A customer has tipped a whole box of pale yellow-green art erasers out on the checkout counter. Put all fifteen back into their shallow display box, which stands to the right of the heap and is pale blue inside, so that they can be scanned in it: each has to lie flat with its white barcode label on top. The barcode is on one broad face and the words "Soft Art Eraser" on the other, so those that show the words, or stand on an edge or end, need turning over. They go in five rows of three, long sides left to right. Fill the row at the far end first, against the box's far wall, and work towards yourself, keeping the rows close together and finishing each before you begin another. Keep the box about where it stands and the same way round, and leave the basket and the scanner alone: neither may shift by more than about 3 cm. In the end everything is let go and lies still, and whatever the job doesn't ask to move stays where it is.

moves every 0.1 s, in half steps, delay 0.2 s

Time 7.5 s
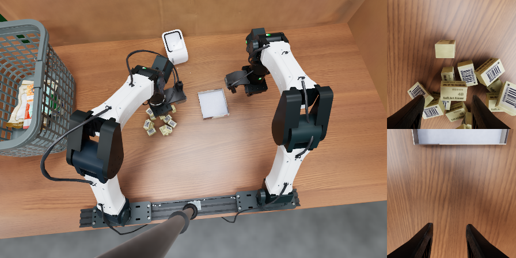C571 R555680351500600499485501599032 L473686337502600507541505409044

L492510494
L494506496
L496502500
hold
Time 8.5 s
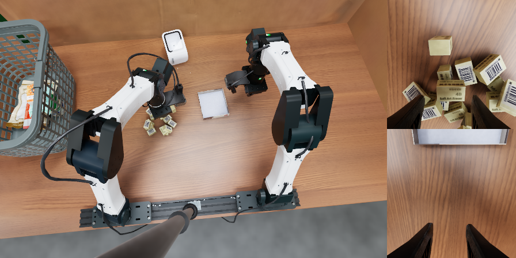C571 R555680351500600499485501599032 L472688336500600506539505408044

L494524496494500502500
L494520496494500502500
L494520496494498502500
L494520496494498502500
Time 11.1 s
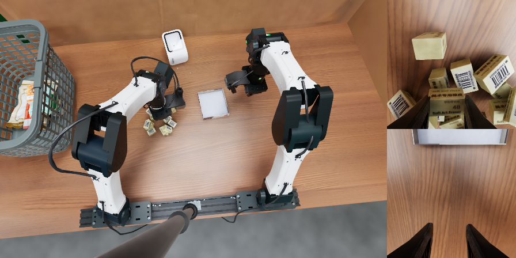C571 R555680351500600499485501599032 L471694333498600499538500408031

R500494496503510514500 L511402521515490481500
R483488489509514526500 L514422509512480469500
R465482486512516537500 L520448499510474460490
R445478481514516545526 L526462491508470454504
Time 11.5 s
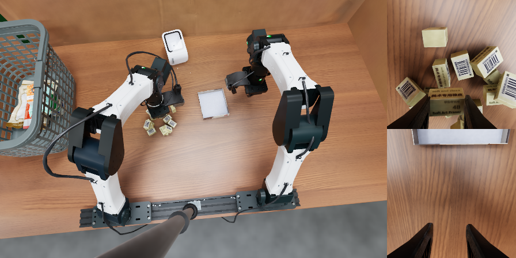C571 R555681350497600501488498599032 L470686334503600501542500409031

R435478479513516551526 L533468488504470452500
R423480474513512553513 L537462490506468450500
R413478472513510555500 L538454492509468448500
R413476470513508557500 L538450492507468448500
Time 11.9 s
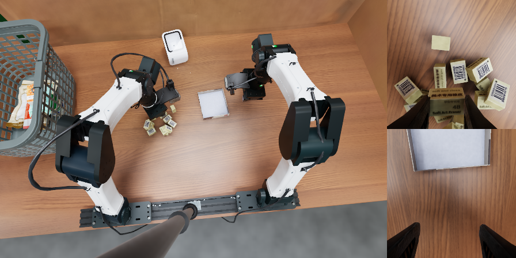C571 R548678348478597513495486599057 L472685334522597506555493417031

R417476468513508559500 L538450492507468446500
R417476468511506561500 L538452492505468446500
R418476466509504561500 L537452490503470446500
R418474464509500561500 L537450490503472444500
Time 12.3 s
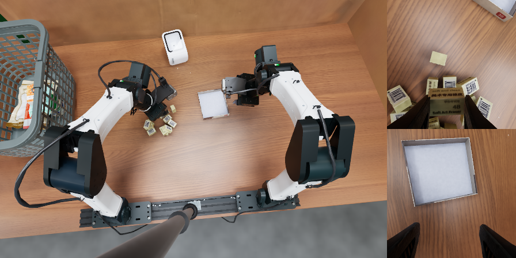C571 R538676345456586528505472596057 L476683333542589516565483426031

R420474462507498560500 L537450490503474444500
R422474460507494560500 L535450486501476442500
R424474458505490560500 L535450486499478442500
R426492454497486560500 L533450484495482440500
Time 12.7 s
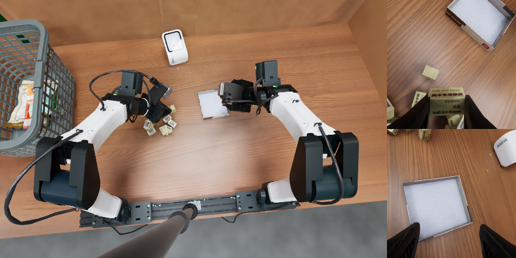C571 R529673343436567539515461591057 L480680334560575528570469435031

R426508452489482558500 L533450484495486440500
R428506450489476556500 L533466480487490439500
R430504450487470553500 L533482476479492439500
R434500449490466550500 L533480476477498439500
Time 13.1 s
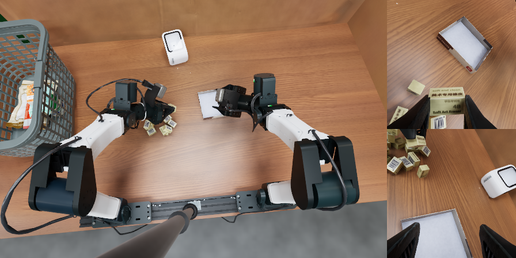C571 R519671340419542541520455587057 L484677334575556537565451442031

R436498449490462548500 L531482474475504441500
R438498449490456542500 L529476471475510441500
R440500449486452537500 L529470471475514443500
R446500453490450532500 L531462480475524447500
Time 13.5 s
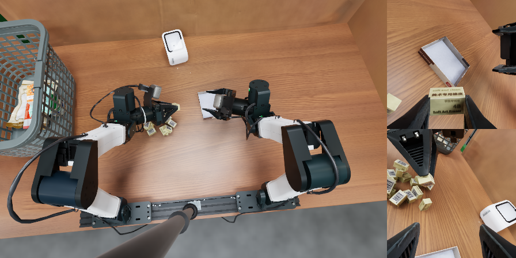C571 R510667337406518530518450585057 L488674334587532538549434443031

R454504460491450526500 L533456488476528453500
R467506470487460515500 L525462489480526465500
R471496487492466510500 L527466487479528473500
R470486495500472508500 L529468483483530477500
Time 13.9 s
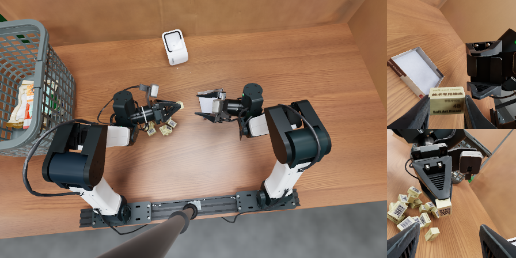C571 R503666332401503510507449585057 L492669333595511529526422444031

R470484501504476506500 L529472483487532479500
R476496499498482504500 L523478485489526485500
R480508497492486502500 L517484485485520489500
R480518497486488499500 L511482489488516493500
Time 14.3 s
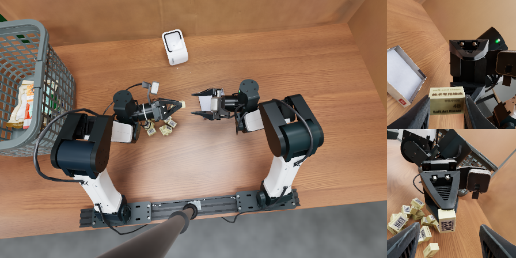C571 R500662332400499501501445583057 L493667332598502518512417446031

R478520497484488497500 L506482492488514493500
R478520497486488497500 L502482496492514494500
R480512495490488500500 L504486498494510496500
R482506493494490500500 L506488498496508498500
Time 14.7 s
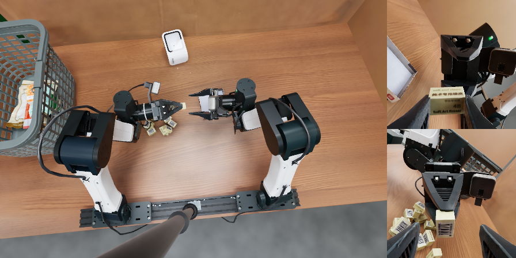C571 R497663331400500497498449586057 L494666330599500513506413451031

R486506495494492500500 L504486500502506498500
R490506498496492500500 L504486502504504498500
R492506500496494500500 L504486502504504498500
R492506500496494500500 L504490504
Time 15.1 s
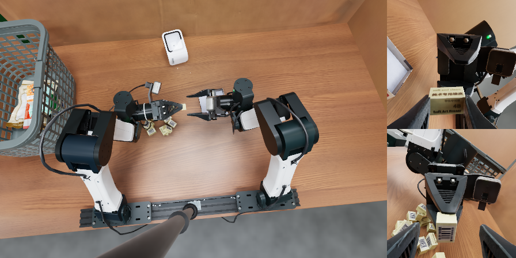C571 R496663330400500496496449586057 L494665330599499511504412453031

R492506500496494500500 L504494502
R492506500496494500500 L502496500
R492506500496494500500
R496508500496496500500
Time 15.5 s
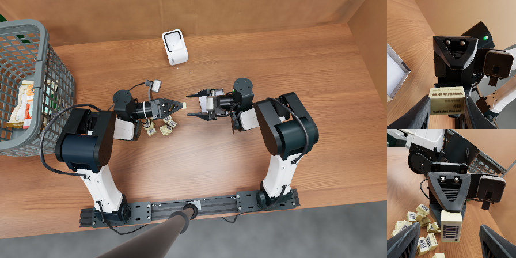C571 R496663330400499495496449586057 L494664330600498510503412452031

R498506500
hold
hold
hold
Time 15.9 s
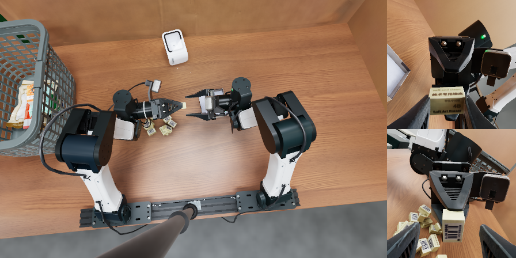C571 R495664330400500493494451587057 L494664330600498509503412452031

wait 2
R496500504
R494502508
R494502506
R498502504
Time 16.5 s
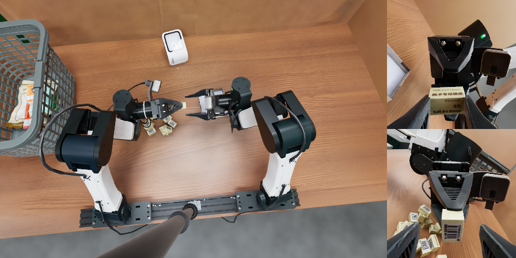C571 R495664331400499492494451587057 L494664330600498509503412452031

hold
hold
R500500504500502500460
R500500504500502500460
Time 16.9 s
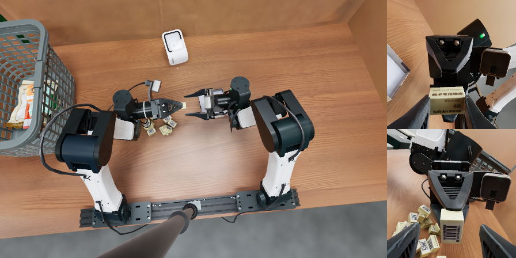C571 R494664331400499492493451587057 L494664330600498509503412452031

R500500502500502500476
R500500502500502500493
R500500502500502500493
R500500502500502500494
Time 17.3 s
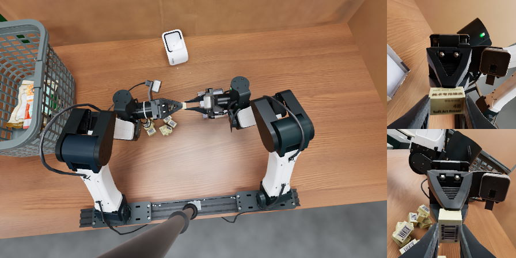C571 R494664331400499492493451587019 L494664330600498509503412452031

R500500500500500500504 L500500502500500500522
L500500502500500500522
L500500502500500500513
hold
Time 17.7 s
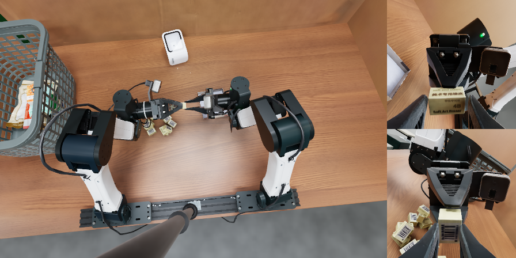C571 R494664331400499492493451587019 L494664330600498509503412452051

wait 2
R514492497502504500500 L492496494502496500500
R526484495504508500500 L485490487504494500500
R532488496496516496500 L471492481508482504500
R536488502492524494500 L455492480514470507500
R533492516491534488500 L443482477525460511500
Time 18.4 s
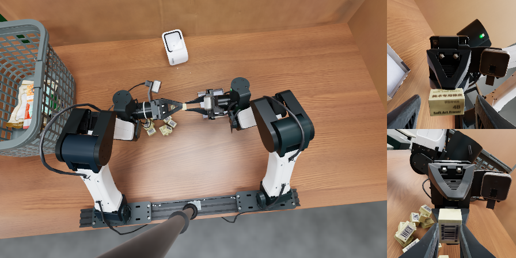C571 R495665330400500493494455589019 L493665329599499511504411454052

R529502525487538483500 L437484475529456513500
R516496537493538480500 L433486471529454517500
R506486544499534476500 L433490471527452521500
R506488544501532472500 L431492471527452525500
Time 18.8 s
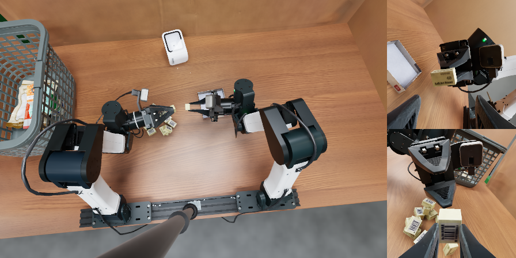C571 R498667332401510508504469595019 L484664324595503532519416449052

R510484549506530468500 L431492471527452527500
R512488547506526466500 L429494470524452531500
R514490545506524462500 L429496470522454533500
R514492543506520460500 L429496470522454535500
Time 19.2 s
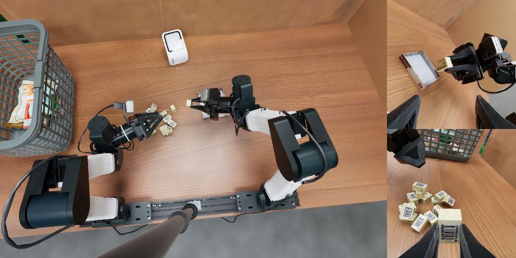C571 R500671336407530519514481597019 L474663319583510554541423451052

R516492543506516458500 L427498470520454537500
R518494543506512456500 L427500470514456537500
R518496543506508454500 L425500470514456539500
R518502543504502452500 L425492472514456541500
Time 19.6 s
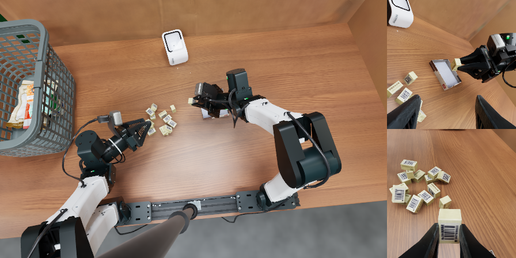C571 R503675340418553523519487597019 L463661314566520572563434460052

R518512541502500452500 L423486474512456543500
R520524539500496450500 L421476474510456543500
R520526537498494450500 L419456478512456545500
R520524537498490450500 L417454476510458545500
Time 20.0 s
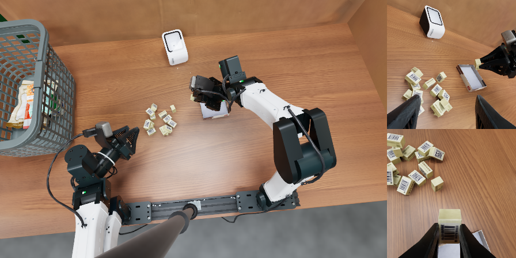C571 R505677344435574519517490598019 L452661308544529585581447476052

R520520537500488450500 L419462472506458542500
R520522537500486450500 L420478466500458540500
R522524537498484450500 L420480464496458540500
R524526535496480450500 L418480464492456540500
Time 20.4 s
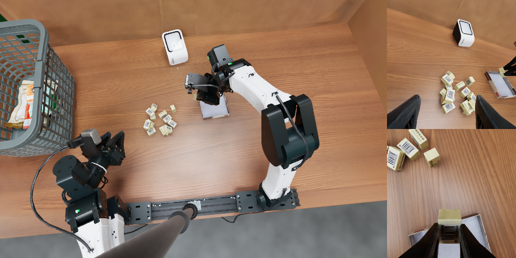C571 R508682348457590510510494599019 L440657303518536592593463496052

R524528535496478450500 L420480462490458538500
R522524533500478456500 L422488464486460533500
R518520531502478462500 L427494468485464527500
R519514525502480468500 L439498475485470521500
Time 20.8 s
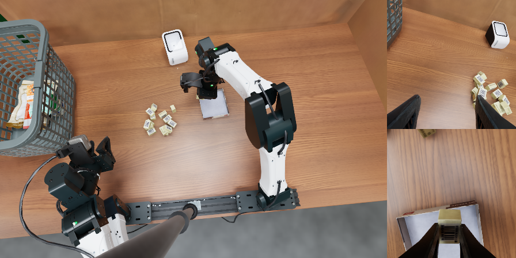C571 R510687352481598500500500600019 L429656297491544589595478520052

R513508519503486478500 L459502484489480515500
R511506517503486482500 L467502484491484514500
R509504512503488482500 L469498482493486514500
R507506512503488484500 L471496483493486512500
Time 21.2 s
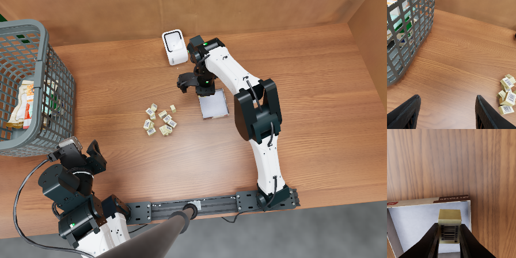C571 R512690355494600500494500600019 L422656295477548585594487533052

R508506508501488486500 L475494487493488512500
R510506508501488486500 L479494487494488510500
R507504510501488486500 L479496487494488510500
R508504508501490488500 L483496489496490510500
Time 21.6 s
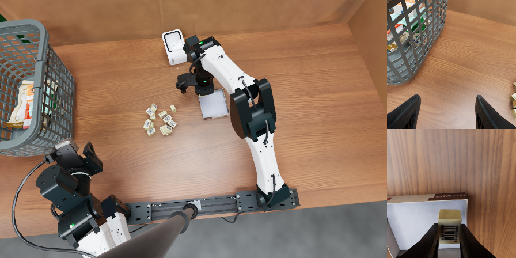C571 R512691356501600500490500600019 L418656293469549582592492539052

R506504504500490490500 L485498489494494510500
R506504500500490490500 L487498489494494510500
R504502500500490492500 L490496492494496508500
R504500500500492494500 L494496494496498506500
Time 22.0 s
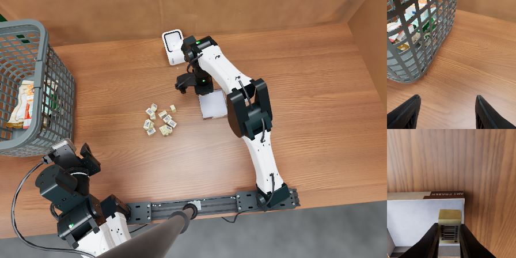C571 R513692357506600500488500599019 L416656292464550579590496543052

R504500500500494496500 L496496496
R504500500498494498500 L498498496
R504500500498494498500 L500498496
L500496498
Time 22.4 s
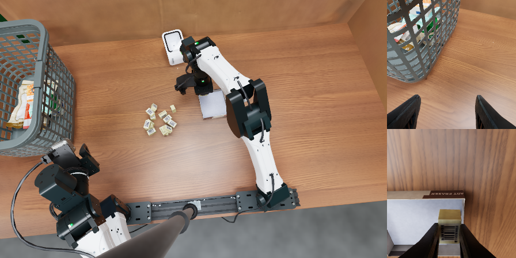C571 R513692357507600501486500599019 L415656291463550578590498544052

L498496498
hold
hold
hold
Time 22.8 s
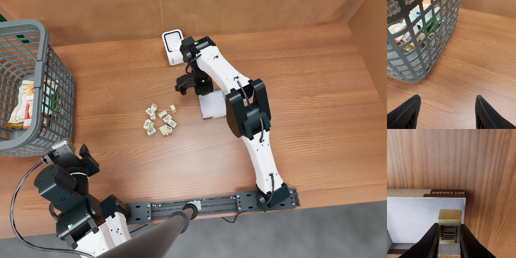C571 R513692357508600501484501599019 L415655291462551578590499544052

hold
R500510500
R500518502498498500500
R500518500
R502520498
R502516498498500500500
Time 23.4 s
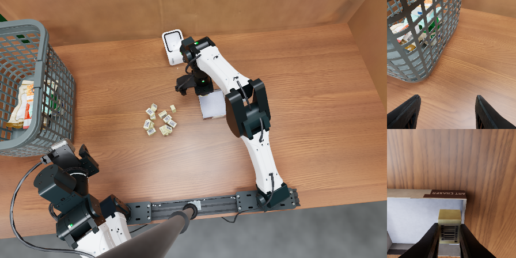C571 R513693357509600499483502599019 L414655291462551577590500544052

R502512498
R502512496
R502512496
R502512496
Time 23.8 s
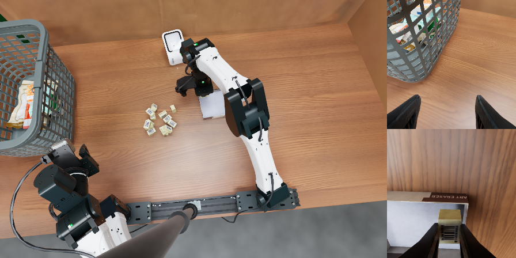C571 R513694357509600499483502598019 L415655291462551578590499544052

R502512496
R504510494
R504508494
R502504496
hold
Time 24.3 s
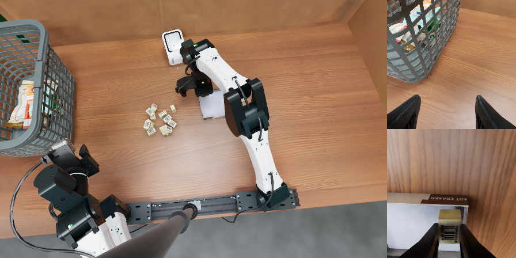C571 R514695357509600499483503598019 L415655291462551578590499544052

R496500504
R494502510504500502500
R489500515508500502500
R491494516508500504500
R496492508
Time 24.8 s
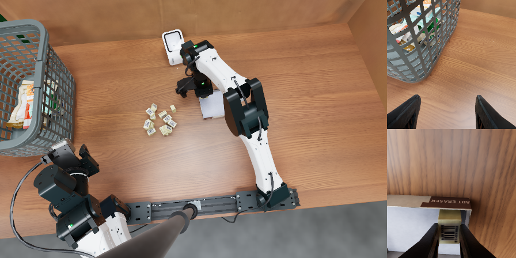C571 R513697358508600500483502598019 L415655291462550578590499544052

R496492504
R498492502
R498492502
R498492502
R498492502
R498492502
R498492502
R498492502
R498492502
R498494502
R498494502
R498494502
R498494502
R498494502
R498494502
R498494502
R498494502
R498494502
R498494502
R498494502
R498494502
R498494502
R498494502
R498494502
R498494502502500500514
R498496502502500500508
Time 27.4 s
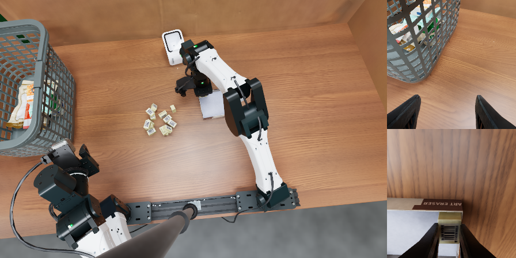C571 R513697358508600501483501599019 L415655291462550578590499544052

R500496502
hold
hold
hold
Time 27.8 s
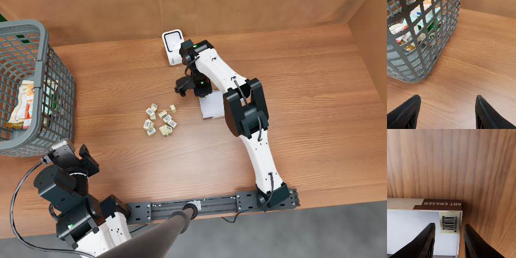C571 R512696358508600501483500598028 L415655291462550578590499544052

hold
R496460510506500502500
R491418520512500507500
R489406515514496507508
R490416503510490504508
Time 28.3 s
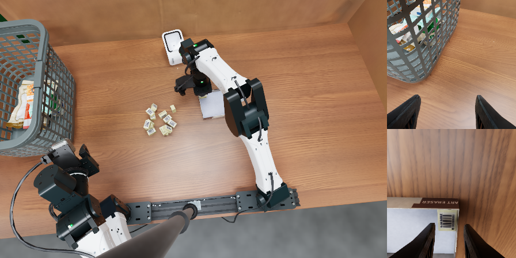C571 R512692360506600503483498598028 L415655291462550578590499544052

R475464475502476498500
R456506456496462494500
R441522439495454490500
R437524437495452490500
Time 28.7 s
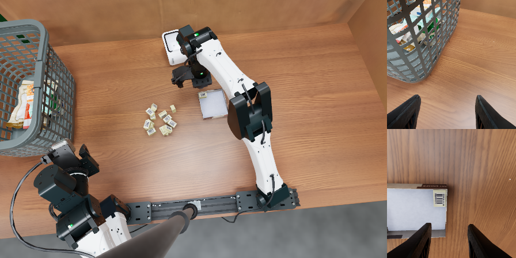C571 R507680359503599510475491596035 L415655291462550578590499544052

R456516452496462492500
R458508458498462494500
R454504458500460494500
R460508462500466492500
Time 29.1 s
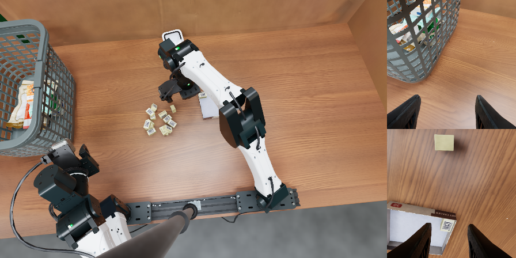C571 R496682350503599510454492589035 L415655291462550578590499544052

R452518456499464490500
R448528457497462490500
R454532466497466490500
R448530461497462490500
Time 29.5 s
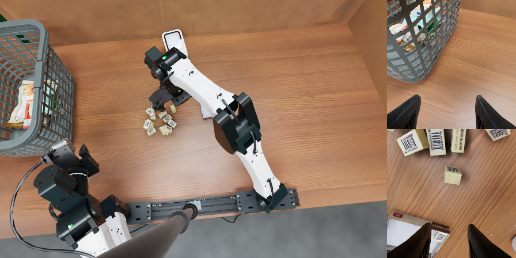C571 R487681344502599513438491578035 L415655291462550578590499544052

R446534457497460488500
R456540460495464486500
R454542458495462486500
R450540457495462486500
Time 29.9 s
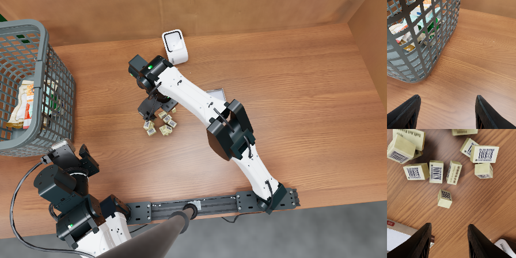C571 R476678337499599516425489565035 L415655291462550578590499544052

R456540464497466486500
R456544462497466486500
R462546466497468486500
R467546470497472486500
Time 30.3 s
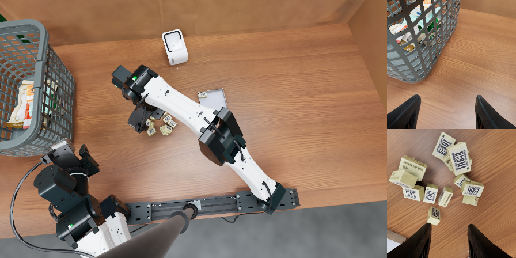C571 R466677331497598517414489550035 L415655291462550578590499544052

R473546475497476486500
R485546483497482488500
R489550489499482488500
R492552494499482488500
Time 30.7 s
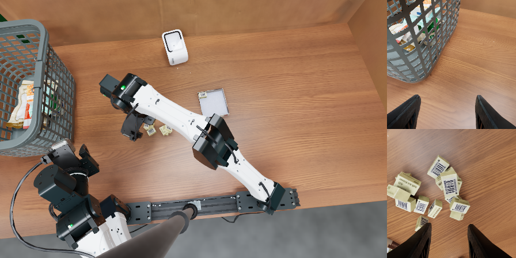C571 R460677326496598518409489539035 L415655291462550578590499544052

R490554496499482488500
R488556493499484488500
R490558496499486488500
R500556494499488488500
